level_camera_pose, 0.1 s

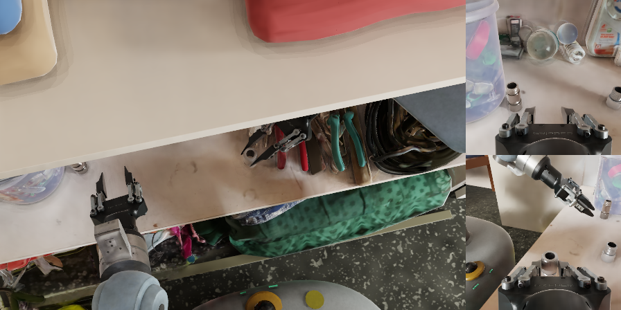R 31 942 274, -70 50 -52, -60 0 80, 26. L -217 956 245, -25 56 79, 96 0 29, 41. Camera 1003, 0 96 28, 100 0 0
R508736318430550448440500580026 L446739311475556579596500529041

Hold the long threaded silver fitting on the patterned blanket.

R508736318431550448440500580000 L436739307467555576592500540042
